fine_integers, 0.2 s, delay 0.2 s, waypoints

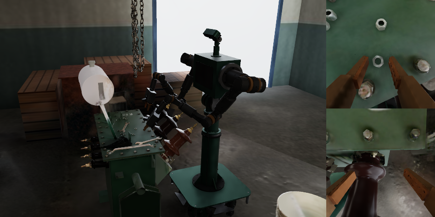R 359 -436 43, 28 -1 -96, -4 -100 0, 72. L 472 -103 16, 53 -25 -81, -44 -90 -1, 28. Camera 986 1678 838, -32 -88 -34, -94 34 0
35869,-43575,4328,31027,-570,4462,7200,47222,-10318,1611,27967,-6431,9069,2832

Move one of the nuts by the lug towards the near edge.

35887,-43791,4422,31019,-572,4463,7200,48318,-9574,3882,27888,-6474,8993,2834
